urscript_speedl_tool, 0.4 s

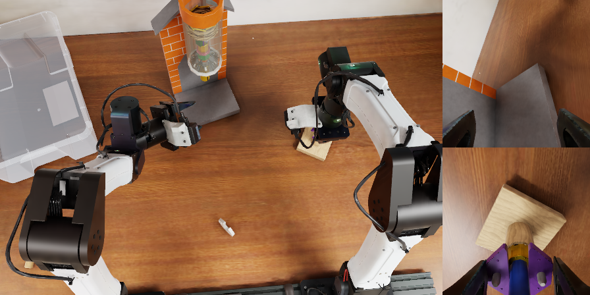R 244 812 363, 2 100 1, -7 -1 100, 47. L -64 790 394, 77 34 54, 21 67 -71, 60. Camera 893, 0 93 37, 100 0 0

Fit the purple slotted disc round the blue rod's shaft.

speedl(in_tool([-0.002, 0.005, -0.003, -0.01, -0.02, 0.00]), a=5) # right
rq_move(85) # right
speedl(in_tool([0.000, 0.000, 0.000, 0.00, 0.00, 0.00]), a=5) # left
rq_move(102) # left
